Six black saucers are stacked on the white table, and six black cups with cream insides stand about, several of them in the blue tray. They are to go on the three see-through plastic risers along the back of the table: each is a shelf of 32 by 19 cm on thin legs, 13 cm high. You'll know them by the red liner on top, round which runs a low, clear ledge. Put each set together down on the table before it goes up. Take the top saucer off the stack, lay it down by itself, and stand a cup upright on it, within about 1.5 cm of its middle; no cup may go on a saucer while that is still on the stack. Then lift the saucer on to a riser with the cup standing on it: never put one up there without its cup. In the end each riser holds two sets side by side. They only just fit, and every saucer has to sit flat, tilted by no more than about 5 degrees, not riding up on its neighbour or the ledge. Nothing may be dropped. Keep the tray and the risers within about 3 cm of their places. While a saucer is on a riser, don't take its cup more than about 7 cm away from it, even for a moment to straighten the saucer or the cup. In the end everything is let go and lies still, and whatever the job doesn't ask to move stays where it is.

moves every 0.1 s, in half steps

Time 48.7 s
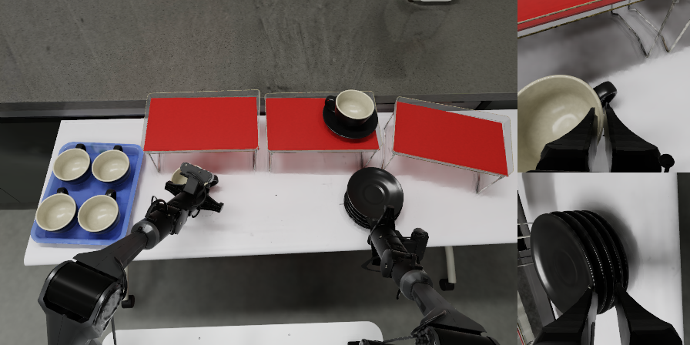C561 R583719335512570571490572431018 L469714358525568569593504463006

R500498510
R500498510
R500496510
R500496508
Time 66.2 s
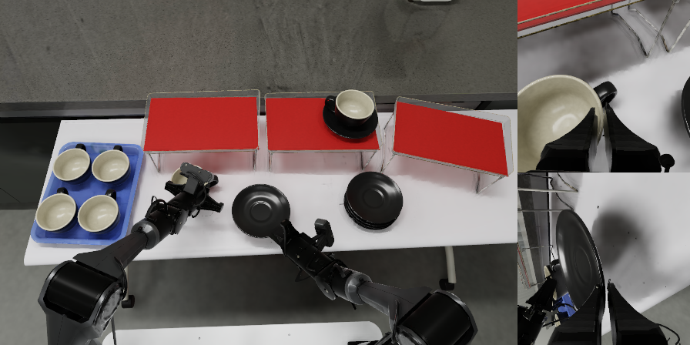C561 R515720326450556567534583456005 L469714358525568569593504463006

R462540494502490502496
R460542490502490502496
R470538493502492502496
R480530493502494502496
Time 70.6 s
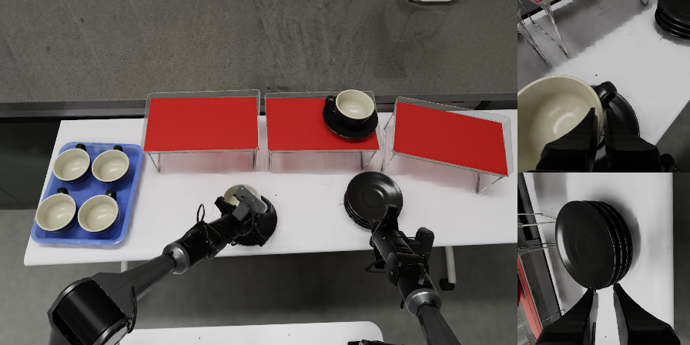C561 R579708330509571570493571430016 L504708337546568556575504434006

R520530499486508501500 L521496483502506498495
R514534503486504501500 L519498485502506498495
R510534504484502501500 L519498485502506498495
R508532508486502501500 L519498485502506498495
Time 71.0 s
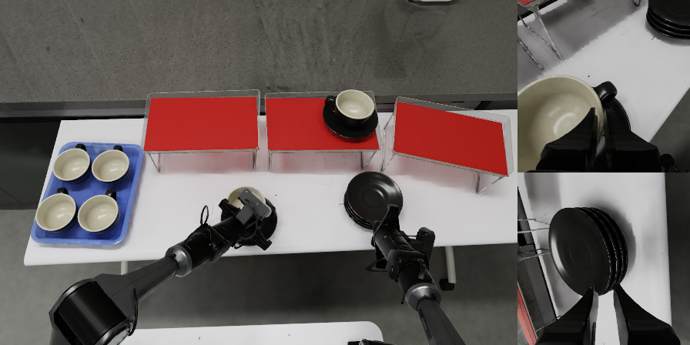C561 R581711330510573567491568427016 L507708335548568555573504432006

R508532508488502501500 L517500485500506500495
R506532506488502503500 L517500485
R506526504490502502500 L513500489
R506518504492502502500 L508500492
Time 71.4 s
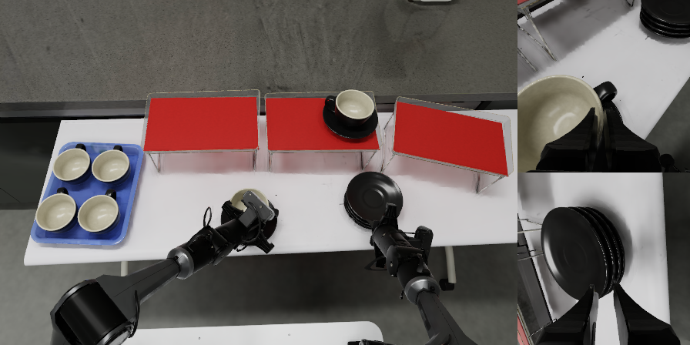C561 R581713331510576565490565425016 L509708333550568554571504430006

R506516504494502502500 L504500494
R506514502494502500500 L504500496
R506516502494502500500 L504500496
R506516500492502502500 L504500496
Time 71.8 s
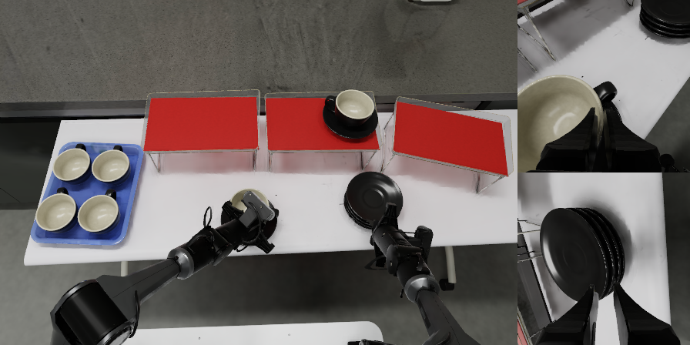C561 R581714332510576564490565424016 L509708333550568554571504430006

R504512500 L504500496
R502506500
R500506496
R500506496
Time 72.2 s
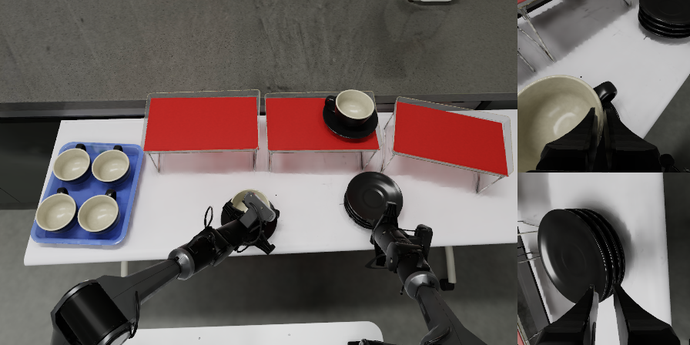C561 R582715332510577563490564424016 L509708333550568554571504430006

R500504496
hold
hold
hold
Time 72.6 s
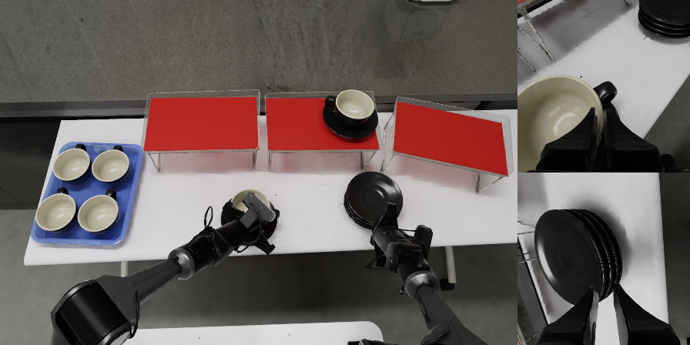C561 R582715332510578562490563423016 L509708333550568554571504430006

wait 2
L498516500
L498534502502502500495
L498542502
L494548500
L494542498
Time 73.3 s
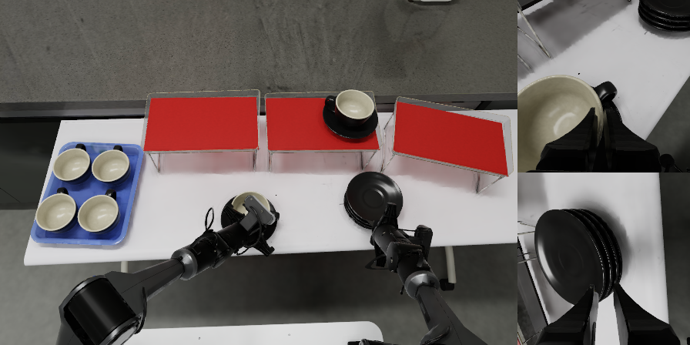C561 R582715332510578562490563423016 L509713333550567554570504429006

L494534500498498500495
L494522500
L494514500
L494510500498498500517
